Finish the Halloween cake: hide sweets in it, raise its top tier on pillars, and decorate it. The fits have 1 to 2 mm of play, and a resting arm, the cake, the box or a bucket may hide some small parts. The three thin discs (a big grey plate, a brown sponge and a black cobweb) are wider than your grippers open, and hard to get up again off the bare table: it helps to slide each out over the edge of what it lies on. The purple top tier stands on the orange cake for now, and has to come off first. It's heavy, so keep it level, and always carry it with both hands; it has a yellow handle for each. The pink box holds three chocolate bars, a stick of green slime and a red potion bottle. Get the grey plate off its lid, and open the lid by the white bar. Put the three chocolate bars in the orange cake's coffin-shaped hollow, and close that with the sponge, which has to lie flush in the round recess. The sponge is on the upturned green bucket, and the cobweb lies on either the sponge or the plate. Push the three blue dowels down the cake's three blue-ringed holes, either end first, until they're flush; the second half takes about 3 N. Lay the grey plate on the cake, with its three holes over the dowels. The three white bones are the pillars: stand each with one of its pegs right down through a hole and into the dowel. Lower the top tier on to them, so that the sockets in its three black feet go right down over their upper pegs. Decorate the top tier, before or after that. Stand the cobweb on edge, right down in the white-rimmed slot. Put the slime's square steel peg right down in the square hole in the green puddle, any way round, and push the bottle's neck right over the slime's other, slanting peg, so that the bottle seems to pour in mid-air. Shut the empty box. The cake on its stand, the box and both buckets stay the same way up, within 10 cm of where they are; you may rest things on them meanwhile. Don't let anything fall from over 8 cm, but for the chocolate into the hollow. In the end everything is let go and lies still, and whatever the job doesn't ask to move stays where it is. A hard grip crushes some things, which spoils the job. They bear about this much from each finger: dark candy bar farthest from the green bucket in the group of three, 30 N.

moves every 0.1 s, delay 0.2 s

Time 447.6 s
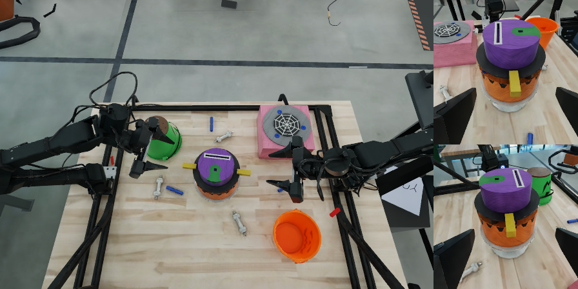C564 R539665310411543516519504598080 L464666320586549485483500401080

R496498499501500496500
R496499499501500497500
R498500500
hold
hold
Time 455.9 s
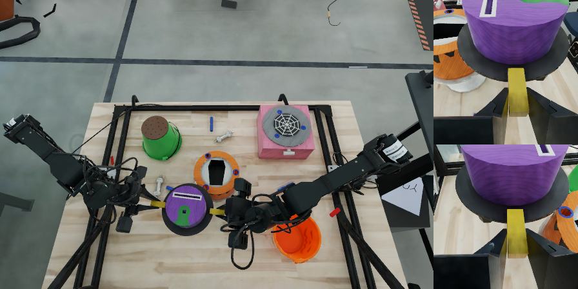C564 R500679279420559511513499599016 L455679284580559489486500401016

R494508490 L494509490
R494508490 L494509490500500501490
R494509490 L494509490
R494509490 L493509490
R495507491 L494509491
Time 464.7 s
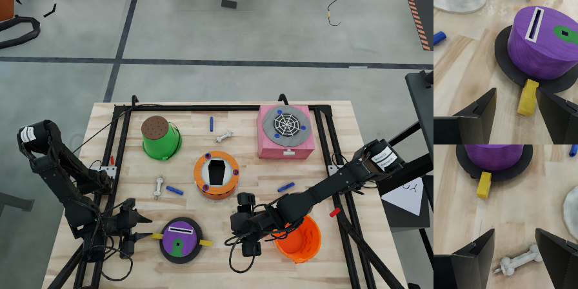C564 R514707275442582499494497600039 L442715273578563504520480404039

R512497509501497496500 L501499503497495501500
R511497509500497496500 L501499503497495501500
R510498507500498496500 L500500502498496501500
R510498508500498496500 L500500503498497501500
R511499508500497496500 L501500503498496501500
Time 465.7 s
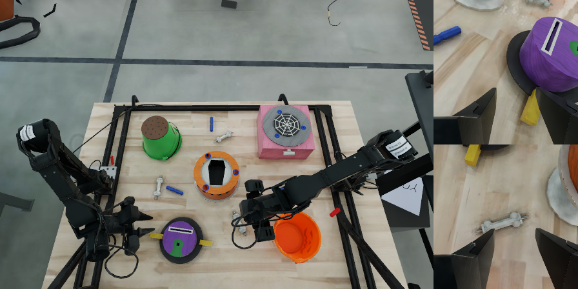C564 R525704284454589495485498599039 L443714276575565509534473410039

R510500508500498496500 L501499502498496501500
R510500507500498496500 L501500503498496501500
R511501509500498496500 L501500503497496501500
R512501510500497496500 L500500504497496501500
R512502509501497496500 L501499503497496501500
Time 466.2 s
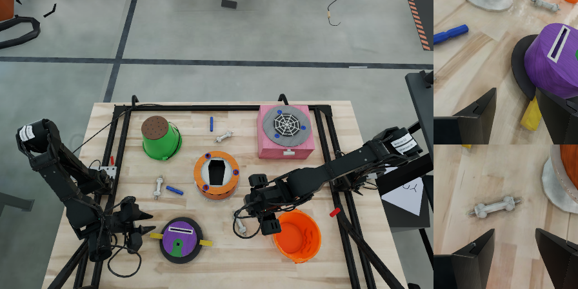C564 R530703289461592494481499598039 L443713277573567512542470414039

R513501509500497495500 L501499503497496501500
R512501510500498495500 L501500503497495501500
R512501509500497496500 L501500504498495501500
R510501507500498497500 L501500503498496501500
R511502507500498496500 L501500503498497501500
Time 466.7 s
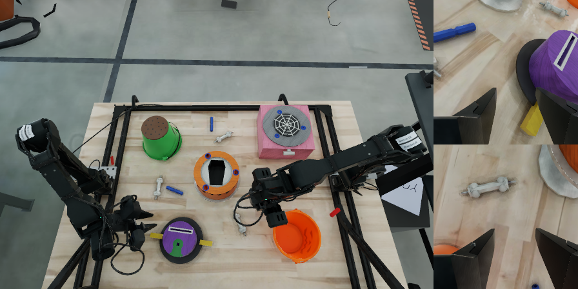C564 R536704294468594493477500597039 L444713279572568514549466420039

R512503508500498496500 L501500503497496501500
R512503509500497496500 L501499503497496501500
R512503509500497496500 L501500503497496501500
R512503509500497495500 L501500503498496501500
R513504509500497495500 L501500503497495501500
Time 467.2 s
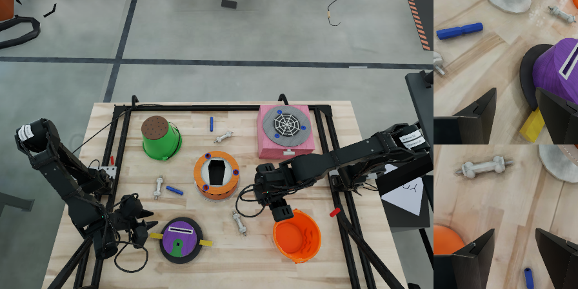C564 R542705298475596492473501596039 L444713280569570516554464424039

R512503508500497496500 L501500504497495501500
R510503507500498496500 L500500503498496501500
R511504507500498496500 L501500503498496501500
R512505507500497496500 L501500503497496501500
R512506507500497495500 L501500503497495501500
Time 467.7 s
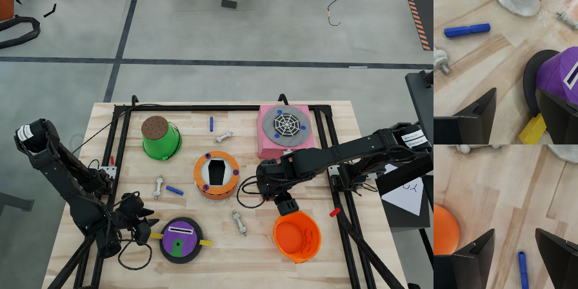C564 R547706302482598491469503595039 L445713282567572518560461430039

R511506507500497495500 L500500503497495501500
R512507508501497495500 L501500503497495501500
R513507508500497495500 L501500503497496501500
R513506507500497495500 L501500504497496501500
R508504505500499497500 L501500503498497500500
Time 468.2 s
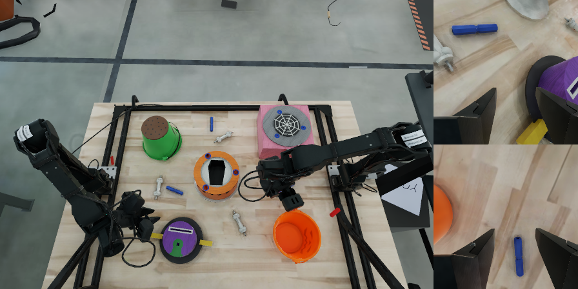C564 R553709306491599491464505593039 L445713283565574520566459437039

R507506504500498497500 L501500503498496500500
R509509505500497495500 L501500503497495501500
R510510505500497494500 L501500503496495501500
R511510506500497494500 L501501503497495501500
R511510506500496494500 L501501504497495501500
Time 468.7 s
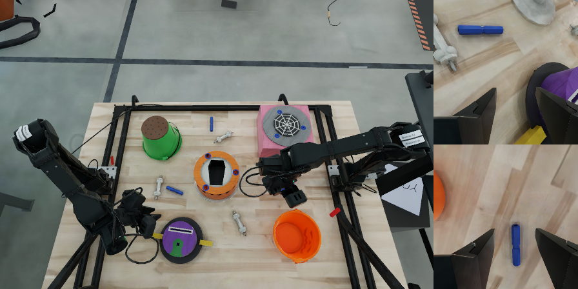C564 R557712309499600491461508592039 L446713285562575522571457445039

R511510506500496495500 L501500504497494502500
R507507504500498497500 L500500502497496501500
R504504501 L502500505494492501500
L503501510492487503500
L503501512490483504500
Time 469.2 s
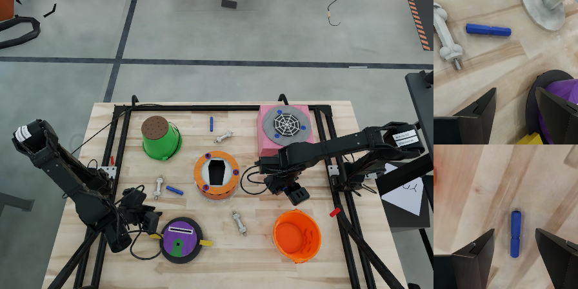C564 R561716311506599491457511590039 L446713287559578523577455454039

L502502512490483503500
L503502511490483503500
L503502511489484503500
L503502511489483503500
L502502511489483503500
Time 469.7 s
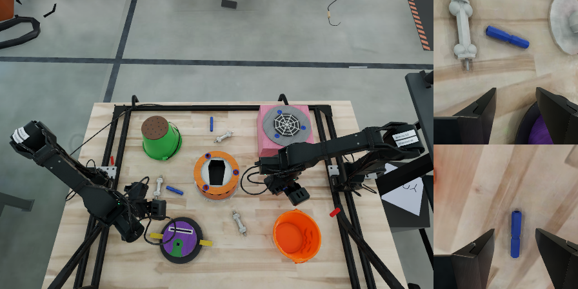C564 R561716311506599491457511590039 L448714293547585525588454488039

L503501512490483503500
L502502511490484503500
L502502511490484503500
L502502511489483503500
L503502512489483503500
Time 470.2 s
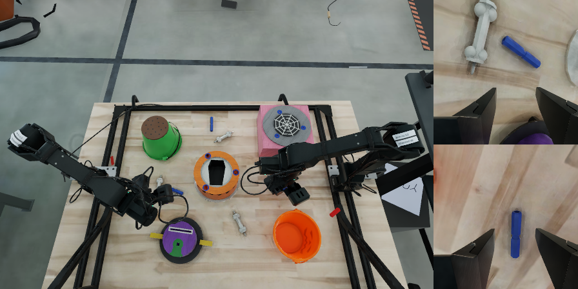C564 R561716311506599491457511590039 L449715298536591522589460522039

L502502511489484503500
L501501506494490502500
L501501506494490502500
L501501507493489503500
L501501508494490502500
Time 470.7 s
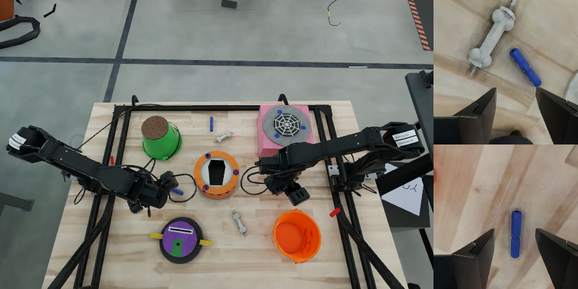C564 R561716311506599491457511590039 L450715303528595516582468548039

L501501506494491502500
L500501507494490502500
L501500507493489502500
L500501504496493501500
L501501504496494501500
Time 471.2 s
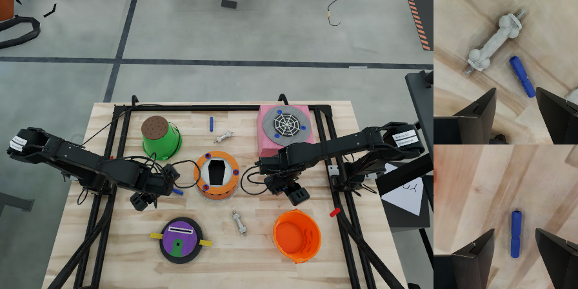C564 R561716311506599491457511590039 L450716306522597509572477565039

L500501504496493502500
L501501506495492502500
L501501504495493501500
L500501503497495501500
L500500502497494501500
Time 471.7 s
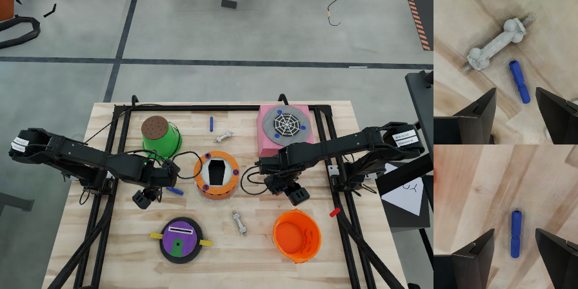C564 R561716311506599491457511590039 L451716308519598505564484575039

L501500503496493501500
L501500505495492501500
L501500504494493502500
L501500503496495501500
L500501503496494501500
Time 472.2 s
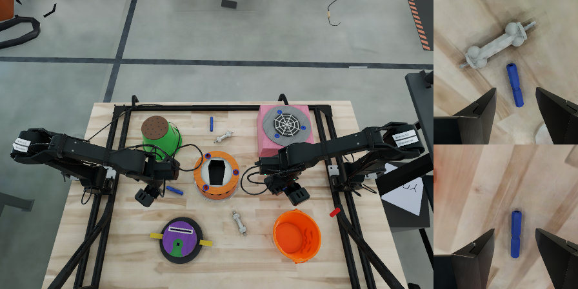C564 R561716311506599491457511590039 L451716310517599500555490583039

L500501503495492502500
L501501504494490502500
L500501503495492502500
L500501501497496501500
hold
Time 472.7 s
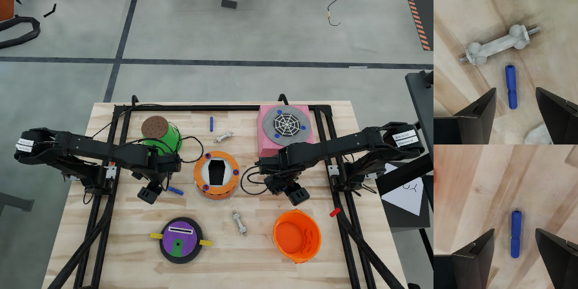C564 R561716311506599491457511590039 L451716312515599495543499590039

hold
hold
hold
R500506500500500499486 L499506500500499500491
R500511500500500500486 L500512498500498500491
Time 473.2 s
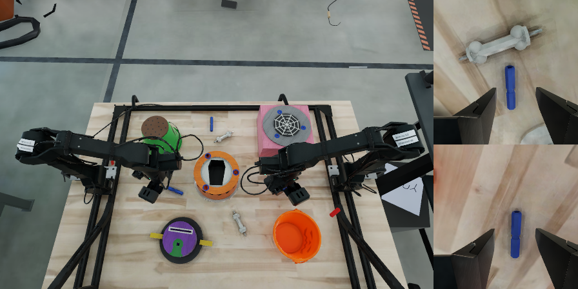C564 R561716311506599491457511590039 L451716312514599494543499591039

R500515500500501500491 L500515497500497500494
R500515499 L501514498
R500515499 L500514498500497500500
R500511500 L500510499
R501511500 L500510500
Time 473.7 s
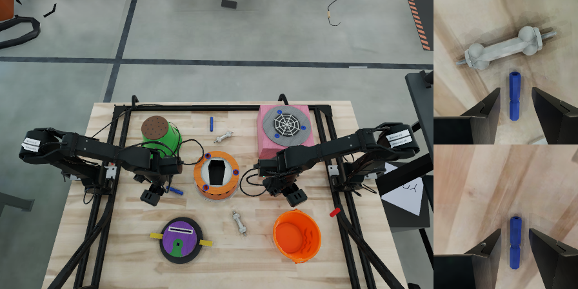C564 R561723310506599491458511590027 L451723311514599494540500592031

R501511500 L501511500
R501511500 L501511500
R501506500500500500473 L500506500500500500469
R501503500500500500474 L500502500500500500469
R500501500500500500485 L499500500500500500482
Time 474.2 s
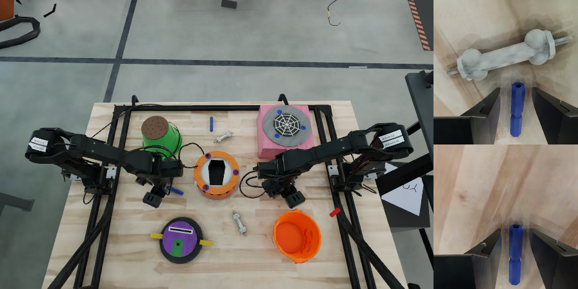C564 R561727311506599491458511590015 L451728310515599494538500593019

R501501500500500499488 L500500500500500500488
R501500500500501499488 L499500500500500500488
R500500500500500500488 L500500500500500500488
R500495500 L499495500
R501489500 L500488500
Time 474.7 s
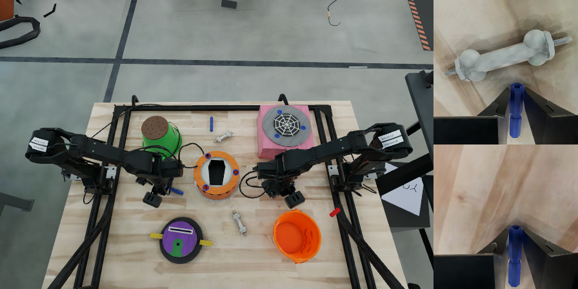C564 R561727311506599491459511590013 L451728311515599495538499593013

R499484500 L501484500
R500488500 L501488500
R500488500 L501488500
R499486500 L500486500
R499484500 L501484500
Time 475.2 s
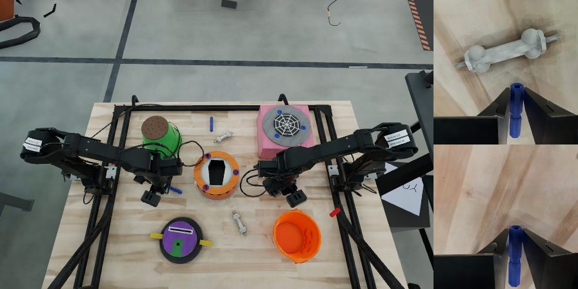C564 R561722310506599491459511590013 L451722311514599495538499593013

R500489500 L501488500
R500494500 L501494500
L501498500
hold
hold
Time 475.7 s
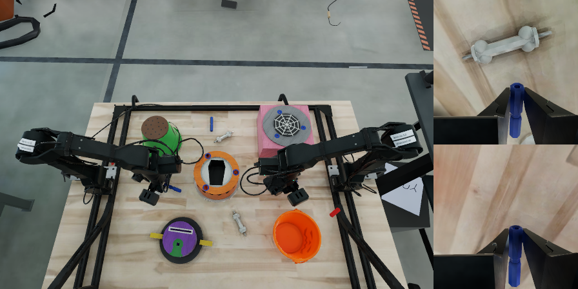C564 R561717311507599491459511590013 L451718311514599495538500593013

R496494500500502504490 L502496500502503498490
R492490500499502508490 L504494500503507496490
R491488501498502510490 L505492499503509495490
R492489500498502509490 L504493500503508496490
R492489500498502508490 L503493499503508497490
R491489500498503508490 L504493499504508496490
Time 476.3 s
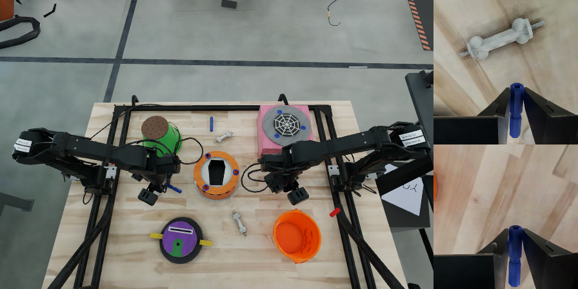C564 R558713311494599489460508591013 L452715310519598496547494588013

R490488500498503509490 L504493499504508496490
R490488501499503509490 L504493499504508496490
R493492500499501506490 L503495500502505497490
R494492500499501506490 L503495499502505498490
R493490501498502507490 L504494499503507497490
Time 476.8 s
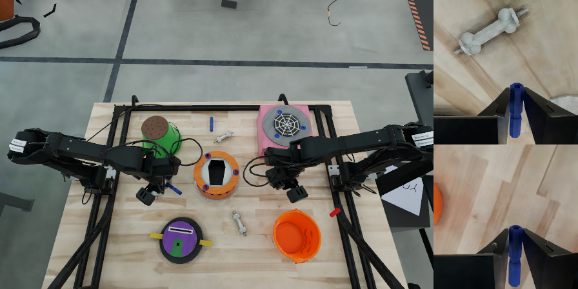C564 R554708311480597487463505593013 L454712310525597499558486581013

R491488501498503509490 L505493498504508496490
R491488501498502508490 L505493499504508496490
R493492500499501506490 L503495499503505497490
R493490500499502507490 L503495499503505498490
R493489500499502508490 L504494499504506497490
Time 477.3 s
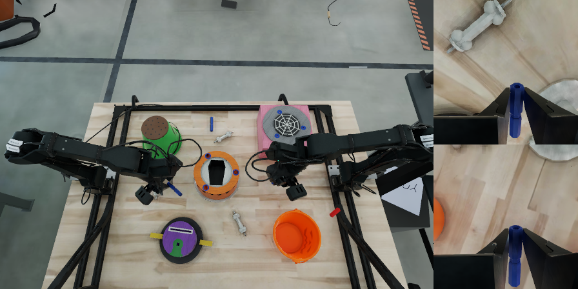C564 R550703311468593485465503594013 L456709309530595500566479573013

R491488501498502508490 L505493499504507496490
R490487501498502509490 L504493498504508496490
R494491501499502506490 L502496499503505498490
R494491500499502506490 L503495499503505498490
R493490500498502507490 L505493499504507497490
